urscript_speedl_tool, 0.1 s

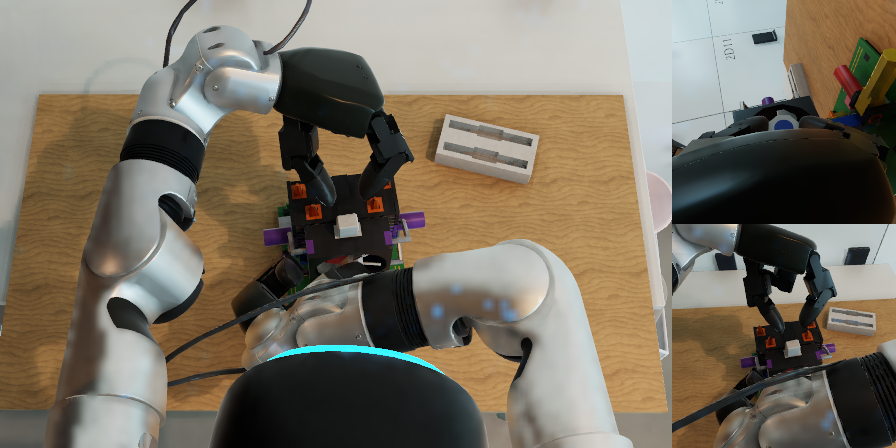R 9 751 259, 75 25 62, -28 96 -5, 22, tips -30 70 134, -29 99 126, -56 40 57. L 6 668 308, 9 84 -53, 99 -4 12, 19, tips 1 69 131, 4 95 133, 43 42 57. Camera 859, -1 92 38, 100 1 0

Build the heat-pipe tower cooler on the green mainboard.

speedl(in_tool([0.000, 0.000, 0.000, 0.00, 0.00, 0.00]), a=5) # right
rq_move(255) # right
set_thumb([0.000, 0.000, 0.000]) # right
set_index([0.000, 0.000, 0.000]) # right
set_middle([0.000, 0.000, 0.000]) # right
speedl(in_tool([0.000, 0.003, 0.003, 0.00, 0.00, 0.00]), a=5) # left
rq_move(187) # left
set_thumb([0.000, 0.000, 0.000]) # left
set_index([0.000, 0.000, 0.000]) # left
set_middle([0.000, 0.000, 0.000]) # left
